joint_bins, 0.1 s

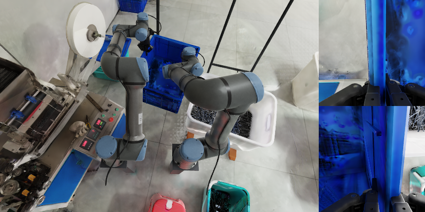R joints -75 -104 -113 -68 92 35, 460 -222 770, -25 -4 -97, -34 -93 12, 12. L joints -91 -142 -51 -81 89 18, 793 74 777, -8 -3 -100, -33 -94 5, 6. Camera -197 -46 1778, 46 0 -89, 3 -100 2

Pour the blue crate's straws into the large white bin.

129 127 128 129 129 129 1 129 128 126 130 128 128 0
